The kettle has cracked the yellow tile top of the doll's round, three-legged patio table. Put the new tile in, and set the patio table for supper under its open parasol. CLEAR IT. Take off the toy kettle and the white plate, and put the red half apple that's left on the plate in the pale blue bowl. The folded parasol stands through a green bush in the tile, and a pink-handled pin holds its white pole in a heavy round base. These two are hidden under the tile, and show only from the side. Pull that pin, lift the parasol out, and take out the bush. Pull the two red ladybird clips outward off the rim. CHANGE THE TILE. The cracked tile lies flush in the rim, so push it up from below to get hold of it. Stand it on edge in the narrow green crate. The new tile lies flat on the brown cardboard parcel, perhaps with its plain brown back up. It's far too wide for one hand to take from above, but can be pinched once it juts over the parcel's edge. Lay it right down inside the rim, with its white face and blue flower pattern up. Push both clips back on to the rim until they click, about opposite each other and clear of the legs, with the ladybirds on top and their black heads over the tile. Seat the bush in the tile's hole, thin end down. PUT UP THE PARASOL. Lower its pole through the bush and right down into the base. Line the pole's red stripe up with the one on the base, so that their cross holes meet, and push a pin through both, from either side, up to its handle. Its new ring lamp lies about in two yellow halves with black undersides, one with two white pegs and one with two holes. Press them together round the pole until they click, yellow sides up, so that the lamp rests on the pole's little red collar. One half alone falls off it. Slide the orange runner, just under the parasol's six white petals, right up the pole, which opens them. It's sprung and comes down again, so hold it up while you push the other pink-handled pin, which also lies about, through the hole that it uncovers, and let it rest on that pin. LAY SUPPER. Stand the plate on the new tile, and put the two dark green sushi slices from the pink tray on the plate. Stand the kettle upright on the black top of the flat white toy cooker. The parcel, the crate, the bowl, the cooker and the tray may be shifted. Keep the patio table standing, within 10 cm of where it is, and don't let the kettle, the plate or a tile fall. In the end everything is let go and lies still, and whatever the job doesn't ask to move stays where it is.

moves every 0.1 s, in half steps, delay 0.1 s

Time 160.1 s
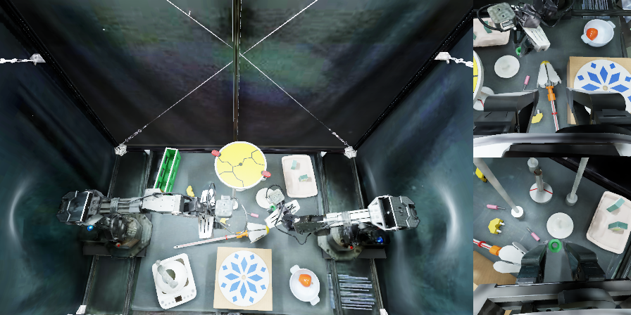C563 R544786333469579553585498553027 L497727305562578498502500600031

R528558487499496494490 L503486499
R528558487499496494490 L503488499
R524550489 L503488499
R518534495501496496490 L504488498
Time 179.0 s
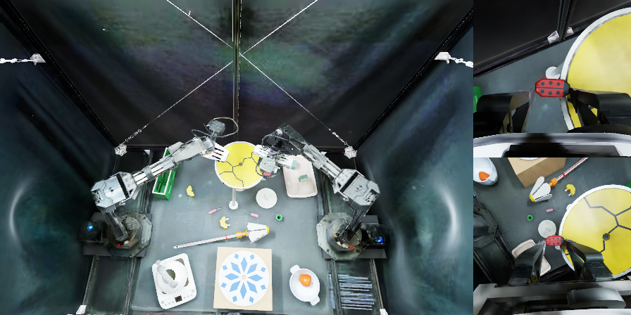C563 R536752357484591462410502543040 L483752381517591537409501541039

L496502499
L498502496
L497502498
hold
L497502498
R502494497 L494500498
R507494497 L489500498
R516492491501500503490 L480500501
R525490488 L472500503
R533492486 L463500509
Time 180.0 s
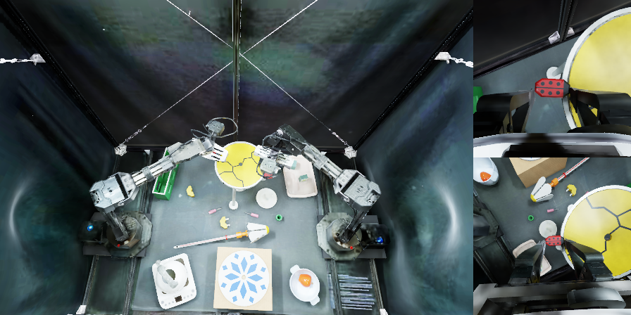C563 R537752356484591461410502543041 L482752381518591538409501541039

R538492487 L460498514497500501490
R539492488 L455500518
R540496486 L455500518
R534500482501504503490 L460500509500504500490
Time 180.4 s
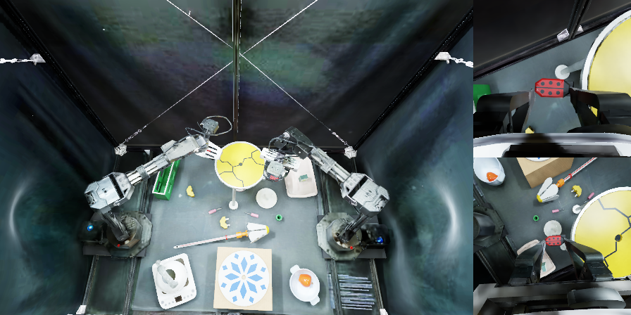C563 R543752353484591461409502542041 L476753384517592536409501540039

R528504476501510503490 L467500500501508498490
R515512462501520503490 L476516472501516498490
R505520453499528502490 L482528452501524498490
R497526450499532502490 L493538435499530497490
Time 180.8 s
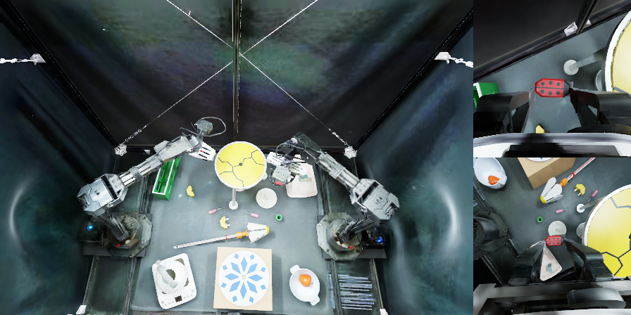C563 R548754349481591463413502550041 L470756383518592535411500545039

R491528448501530503490 L498544427499532497490
R490526453499530502490 L501542426499530497490
R492528454499530502490 L503540427499530497490
R492528454499530502490 L503544427500532500490
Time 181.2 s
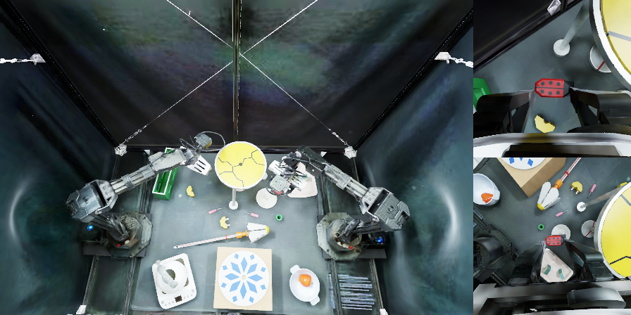C563 R547759341475591468424502565041 L468764372524592531420501560039

R494528455499530502490 L501546426501532498490
R495530456499530502490 L503546423499532497490
R497532457499530502490 L500546423498532499490
R499532458499530502490 L501546426498530499490
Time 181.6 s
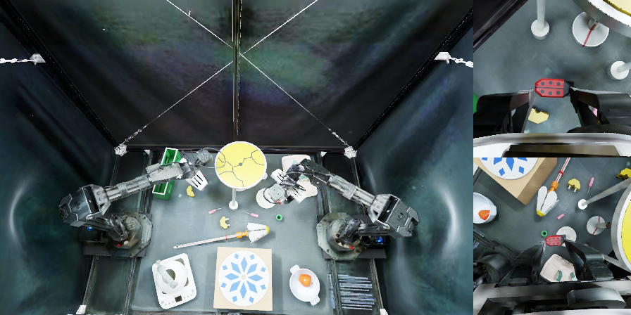C563 R547764333469591473438502579041 L468772360530592526433501574039

R502536458500530500490 L499548425498530499490
R502536461502530501490 L499548422498532499490
R505538460500530500490 L496548423498532499490
R507538461500530500490 L495548425500530500490
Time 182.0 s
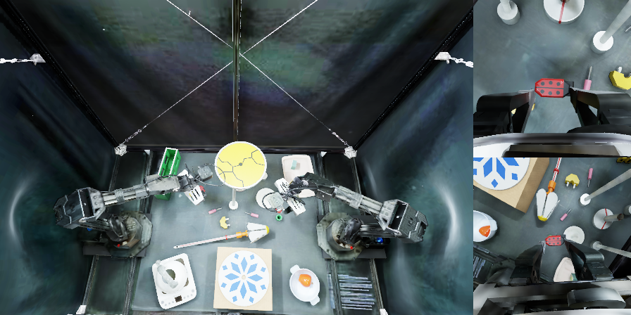C563 R548770326465591480455502589041 L467780347534592520447501585039

R511542462500530500490 L493548423500530500490
R512544464502530501490 L493548423498532499490
R513546466502530501490 L490548424498530499490
R517548468503528499490 L485550425497530501490
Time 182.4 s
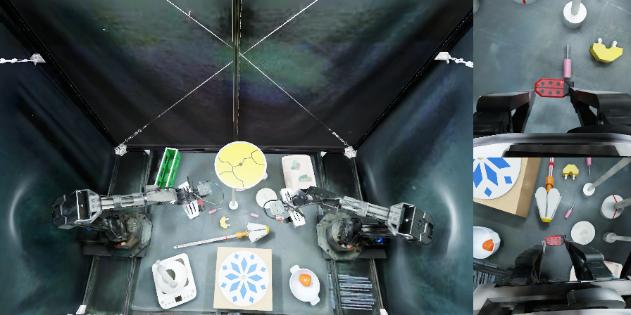C563 R550776319462592488473502596041 L465788335538592514463501593039

R518550469501528498490 L485548425499530502490
R524558471503530499490 L484548430499528502490
R528566473502530501490 L484550434499526502490
R522554478502522501490 L485544450499520502490
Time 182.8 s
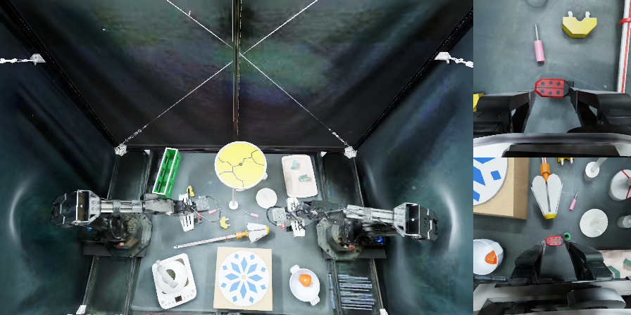C563 R554785314461592496493501600041 L463796324540592507480501598039

R519550486503518499490 L486538467498512503490
R518546491503516499490 L488532478498508503490
R517544492503514499490 L491526484498504503490
R516540494501510498490 L491522484498504503490
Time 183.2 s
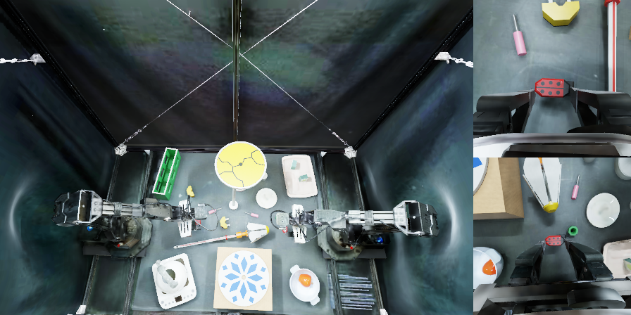C563 R558793311460592502506501600041 L462800319541591504487502599039

R509528497 L492520487
R508526498500504500490 L494516491
R507524497 L494514494
R507524497500504500490 L493514493
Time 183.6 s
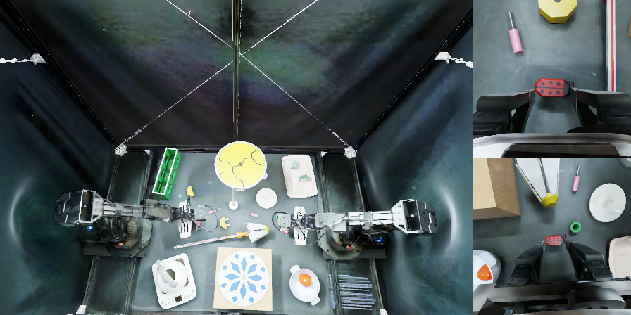C563 R560797310460591504510500600041 L461801318541591504487502599039

R507524497 L493514493
R505524496501504498490 L493514493
R505518496 L494514494
R505516496 L494512494
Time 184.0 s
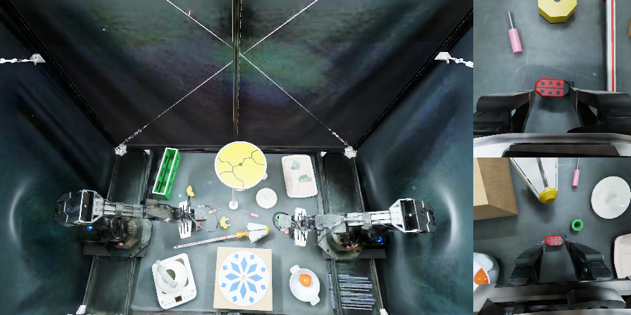C563 R561800310460591505513500599041 L461801318541591503487502599039

R503514499 L493512493
R503514499 L494510494
R503512499 L493512493
R503510499 L494510494
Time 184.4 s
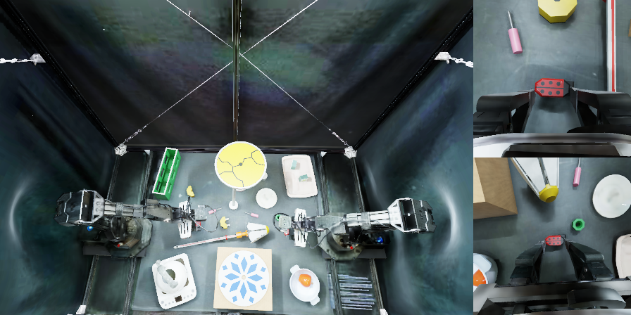C563 R561801310460591505512500599041 L461802318541591503487502599039

R500506500 L493512493
R503508499 L493512493
R500506500 L494510494
R500506500 L494510494
R503508499 L494510494
R503506499 L493512493
R500506500 L494510494
R503506499 L494510494
R502506501 L494510494
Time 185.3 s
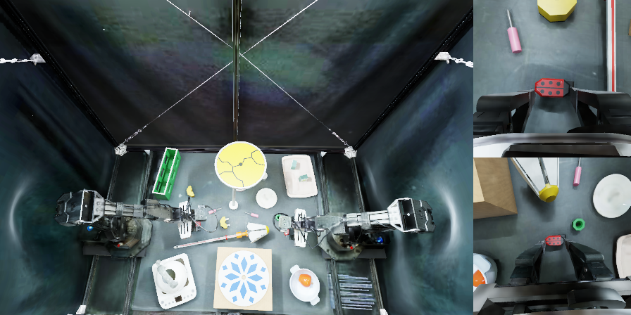C563 R561801310460591505512500599041 L461802318540591503488502599039

R500506500 L496510495
R503506499 L494508494
R503506499 L493508496
R500506500 L496508495
R503506499 L496506495
R500506500 L496508495
R500506500 L496508495
R500506500 L493508496
R500506500 L494508494
R500506500 L496508495
R500506500 L495506497
R500506500 L496506495
R500504500 L496508495
L496508495
R502506501498502499490 L499504497
R501506503 L502504497500502500490
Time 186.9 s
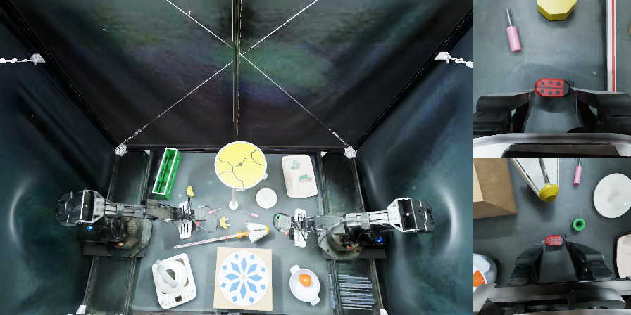C563 R561802310460591505512500599041 L461802318540592503488502599039

R499510504499502502490 L501510496
R499512504 L498516496
R501516506 L496522495
R501520506 L495524497
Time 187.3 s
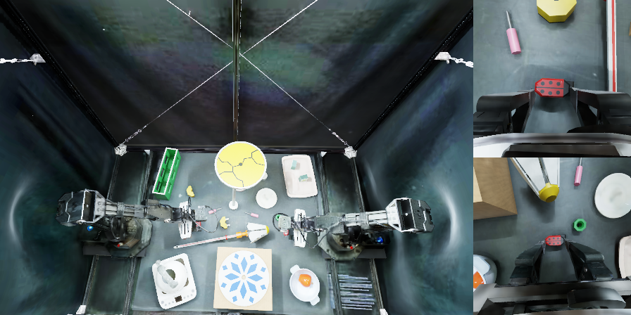C563 R561803310459591505513501599041 L462803318541591503488502599039

R504516505 L494518494
R504516505 L493518496
R502518504 L493520496
R500500500500500500490 L500500500500500500490
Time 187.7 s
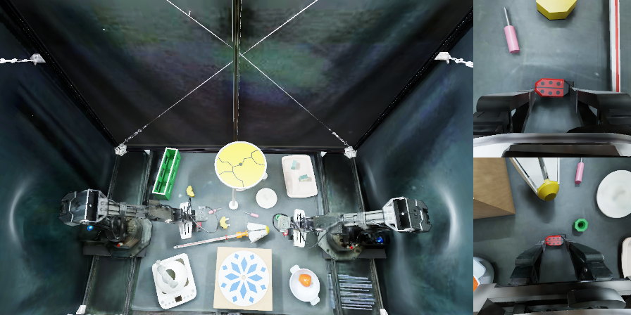C563 R560804310458591505513501599041 L462805318542591503488502599039

R500500500 L500500500
hold
hold
hold
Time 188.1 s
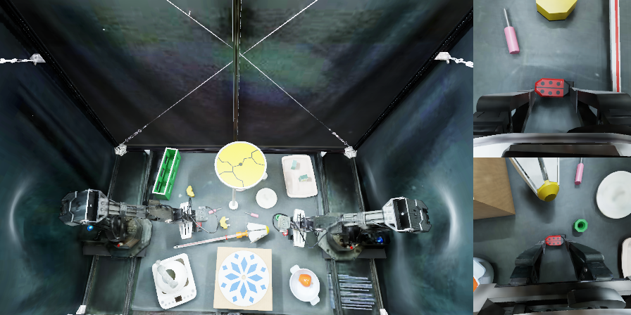C563 R560804310459591505513501599041 L462805318541591503488502599039

R499502502500500500517 L501502498500500500517
R500502500500500500517 L501502498500500500517
R499502502500502500515 L501502498498500499515
hold
hold
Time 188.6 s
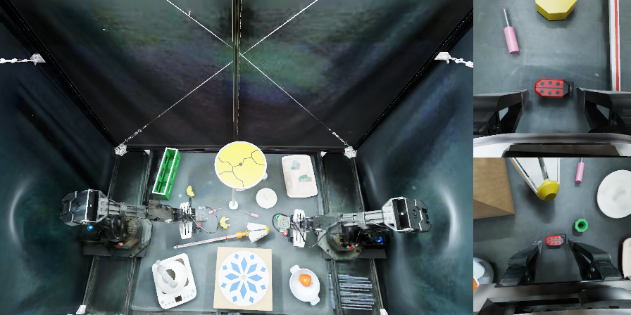C563 R560805310459591505513501599056 L462805318542591503489502599055

hold
hold
hold
hold
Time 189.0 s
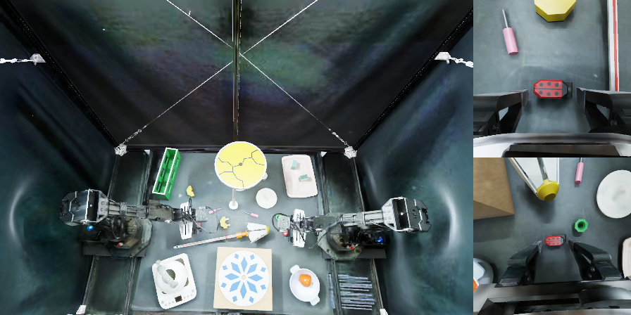C563 R560805310459591505513501599056 L463805318542591503489502599055

R497494501 L497498501
R497492501 L496492502
R500476500499498502500 L494478501
R498460499 L496462502
R499448504501502506500 L498448503501496496500
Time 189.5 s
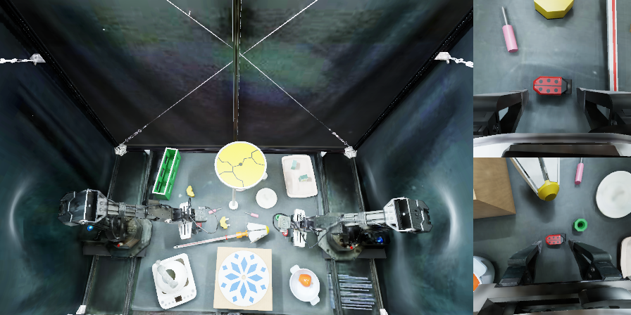C563 R561803310459591504512501599056 L461804317541591502489502599055

R499444509501504506500 L498436506499494494500
R488452518503506514500 L506436506495488489500
R478462526504506519500 L513440509491480484500
R462474539507508529500 L519452511486472481500
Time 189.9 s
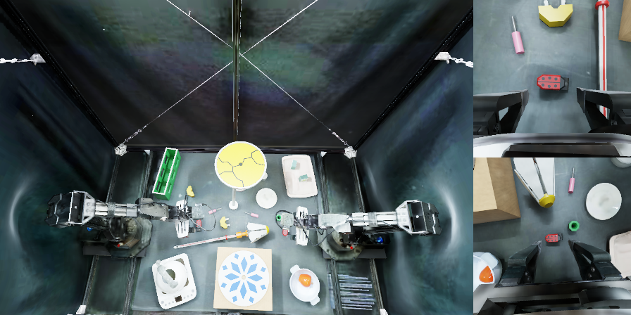C563 R560795311454589506514501599056 L460795318543590502485504599055

R448480549509512537500 L522460514483468479500
R446482556511512541500 L528460519483466475500
R448484557514514540500 L532458521483464472500
R452480557514514540500 L529458522482464473500
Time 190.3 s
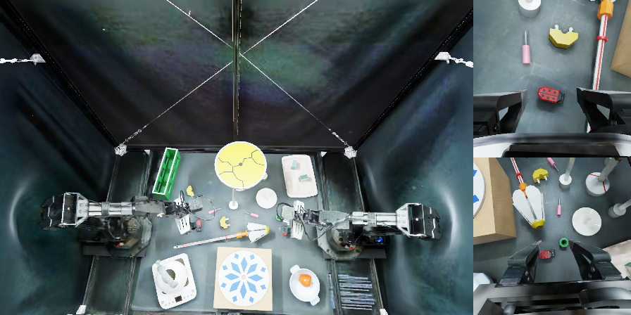C563 R551791319436576514520499598056 L464789320553585503468517593055

R454476556514514540500 L528458523482464473500
R457472553514512540500 L525460524483466475500
R460470553516512542500 L524460525483466475500
R464466551516512542500 L521458526482466473500
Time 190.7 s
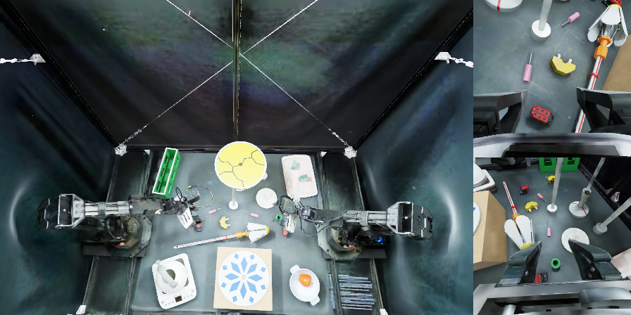C563 R542786329421555525528496596056 L469782323564576507453532582055

R467464550516514542500 L522458529482466473500
R476466544513512535500 L521456530483466472500
R484472535511510527500 L519456529483466472500
R489474531509510523500 L518454531483466472500
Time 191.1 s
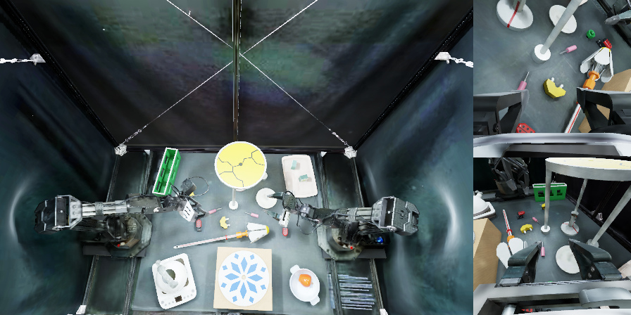C563 R535780336412533534535496594056 L473775328573566514443549566055

R488474528509508523500 L518454531483468472500
R486464536512510529500 L518450534483470472500
R483458544514514536500 L520444535484472470500
R482448546517514543500 L521442538485472468500
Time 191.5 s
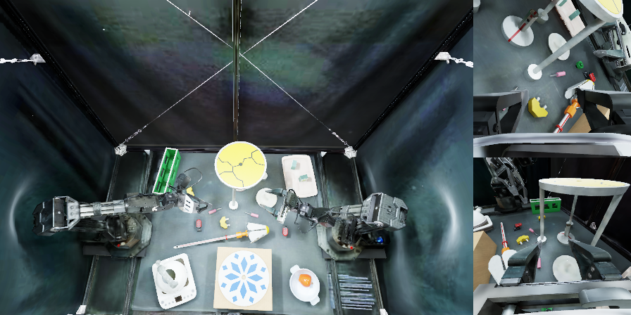C563 R533775341410517540540497592056 L476768333580556521441566546055

R485448545517514543500 L521438538483470467500
R490450544518514541500 L519438537482472466500
R492450541518514541500 L517436535482470466500
R498458532516512534500 L516442537479472467500
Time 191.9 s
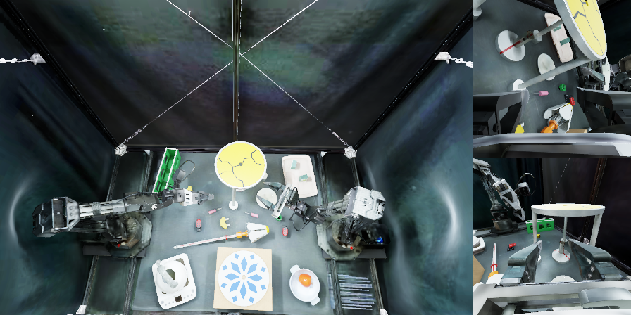C563 R530768348412491547547498588056 L479761339584545530447580528055

R501468524511510527500 L514446536479472467500
R502478516508506517500 L513444538479474467500
R502486511503504509500 L512448537482476469500
R504490508501504506500 L510460528488484478500
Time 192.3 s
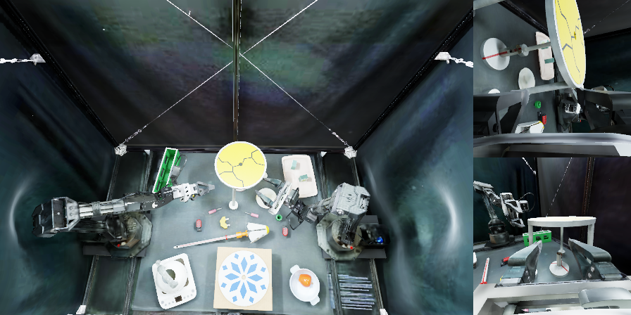C563 R529763351416476549551499586056 L481753344586534539460591507055

R506492506 L509466523492488480500
R504492505 L507470522492488483500
R502494504 L507466522494490484500
R502496504 L507470519493490486500
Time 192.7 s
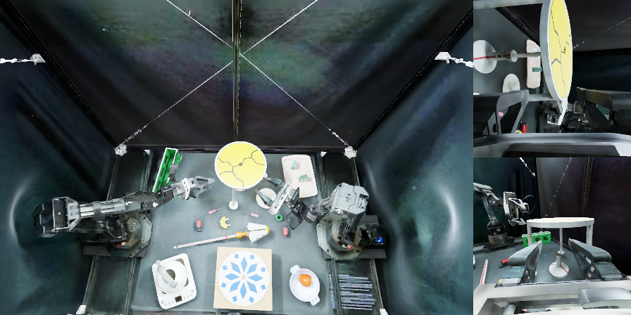C563 R529763352417475550552500586056 L481749348586528544470595497055

R503494502 L506476513496494488500
R505492503 L507476512498494489500
R503494502 L506478513498494489500
R504494505 L506476513496494488500
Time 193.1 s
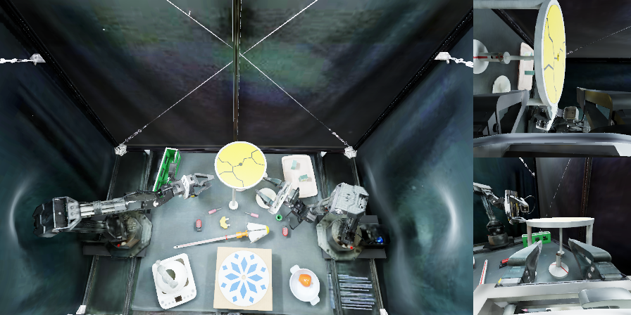C563 R529763352417475550552500586056 L482747350585525546477597492055

R504494505 L505478511497496491500
R503492502 L505480511500496493500
R503492502 L504484508501498496500
R503494502 L506484506
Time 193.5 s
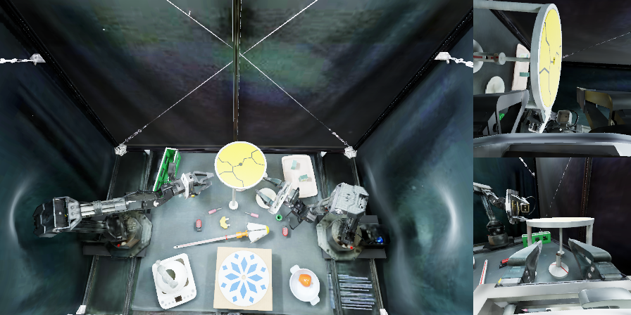C563 R529763352417475550552500586056 L482745351585522548481597489055

R503494502 L506484506
R503492502 L505488503
R503494502 L505486503
R503494502 L505488503
R503492502 L503490502
R504494505 L505488503
R502494504 L505490503
R504494505 L503490502
R503494502 L505488503
R503492502 L505488503
R503492502 L505488503
R503492502 L503490502
R503494502 L505488503
R503494502 L505488503
R503494502 L505488503
R503494502 L505492503
R502494501 L503490502
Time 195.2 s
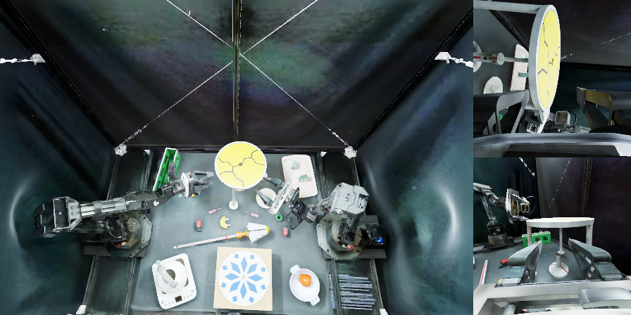C563 R529763352417475550552500585056 L482745352585522548481598488055

R502496501 L503490502
L503490502
R502496501 L503492502
L503494502
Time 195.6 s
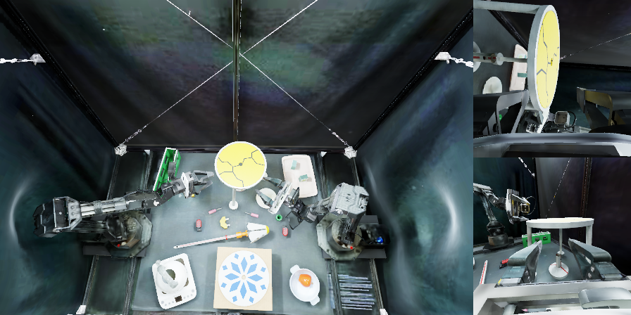C563 R529763352417474550552500585056 L482744352585522549482598488055

L503490502
L504492501
L504490501
L504492501
L503494502
L503494502
R502502501501500498460 L502492501503500499476
R500500500501500498460 L502494501501500498476
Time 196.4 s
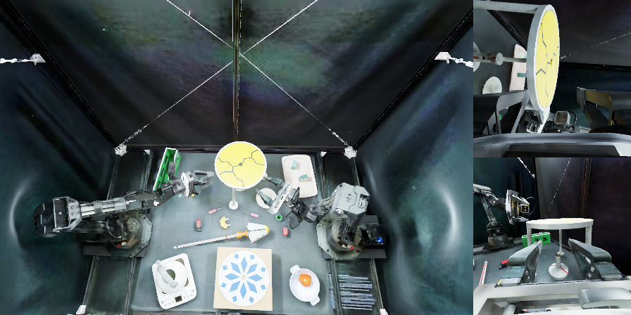C563 R529762352418474550552500585050 L482744352585522549482598488050

R500500500500500500460 L502492501501500498487
R499500497500500500477 L503492499
R499502497500498500493 L503496499
L503494502
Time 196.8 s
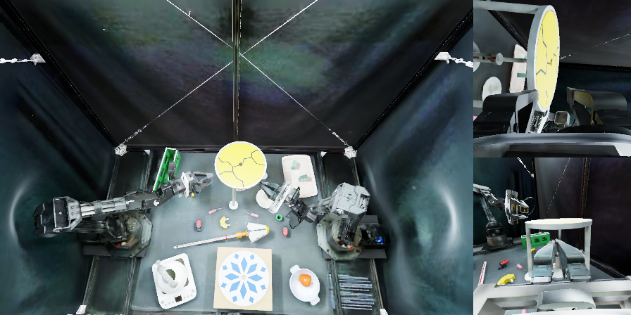C563 R529762353418474551553500585000 L482744352585522549482598488032

R499502497 L504494501
L503492499
R494500498502500501500 L502492501
R488498499503498502500 L504494501
R472494506507496507500 L503492499
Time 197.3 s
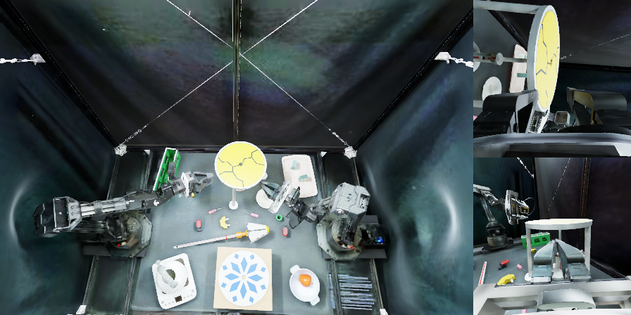C563 R529762353418473551552500585000 L482744352585522549482598488032

R460496514508496510500 L504494501
R450492524510498514500 L504494501
R444492530511500517500 L502492501
R440490532512500518500 L502492501
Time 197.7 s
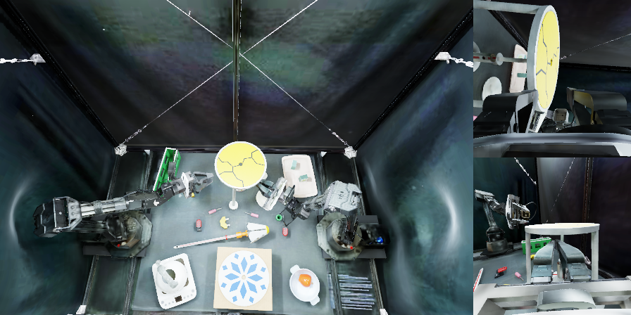C563 R522760356419465548551500586000 L482744352585522549482598488032

R440488532514500519500 L503494499
R442490533514500519500 L502492501
R442490533514500519500 L502492501
R447486529514500519500 L502492501
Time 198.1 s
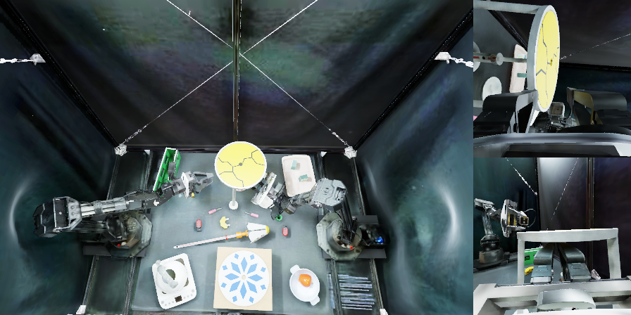C563 R512758362424453545551500586000 L482744352585522549482598488032

R453484527512500518500 L502492501
R470490513508500510500 L503492499
R481486511507500507500 L503490499
R483482508507500507500 L502492501
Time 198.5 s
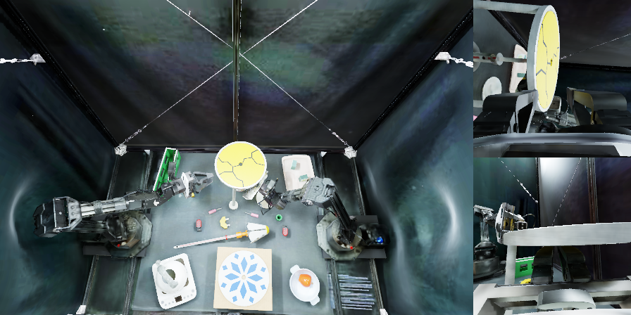C563 R506756366429444542551501586000 L482744352585522549482598488032

R489476505506500509500 L503494499
R494474501507500507500 L502494501
R498472499506500506500 L503492499
R498470499506500506500 L503492499
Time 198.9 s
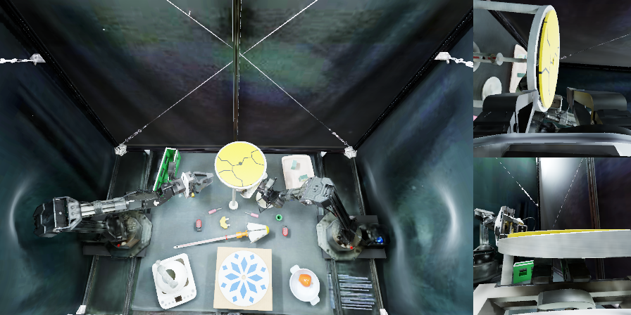C563 R504753367431441541551500586000 L482744352585522549482598488032

R498468499506500506500 L502492501
R499466497507502507500 L502494501
R499462497506500509500 L503492499
R499464497506500509500 L502492501
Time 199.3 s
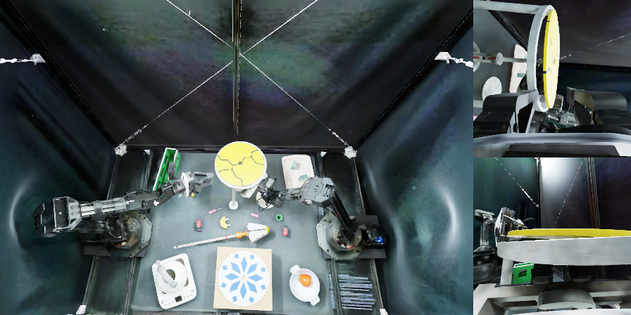C563 R504752367431440541551500586000 L482744352585522549482598488032

R498466496506500506500 L502492501
R501468498506500506500 L503492499
R499472497506500506500 L503492499
R501476498506500506500 L503492499
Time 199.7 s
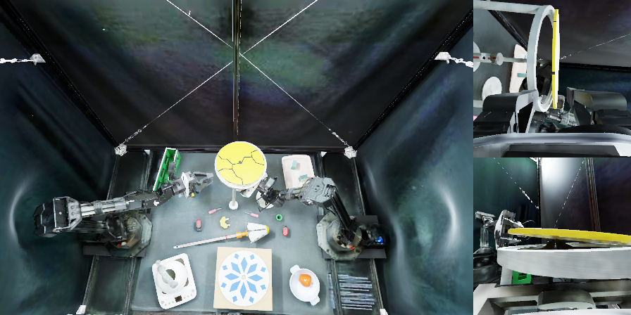C563 R504751367432439540551500586000 L482744352585522549482598488032

R499476497504500505500 L503492499
R499478497504500505500 L502492501
R501478498 L503492499
R499478497504502505500 L503492499
R499478497504500505500 L502492501
R499478497504500505500 L502492501
R499478497504500505500 L502492501
R499478497504500505500 L502492501
R498478496504500505500 L503492499
R499478494504500505500 L503492499
R499478494504500505500 L504494501
R498478496504500505500 L503494502
R498478496504500505500 L503494499
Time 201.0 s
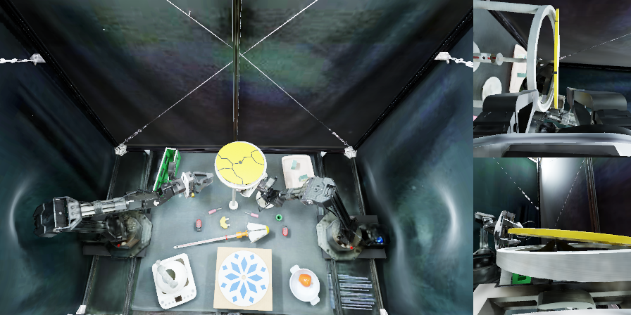C563 R504750367432438540551500586000 L482744352585522549482598488032

R498480496 L502494501
R499478497504500505500 L502494501
R499480497 L503494499
R501480498 L502494501
R499480494 L502494501
R501480496 L503494499
R501480496 L502494501
R499480494 L503494499
R498480496 L503494499
R498480496 L502494501
R498480496 L503494502
R498480496 L506492502
R498480496 L508490506503502499500
R498480496 L512492511
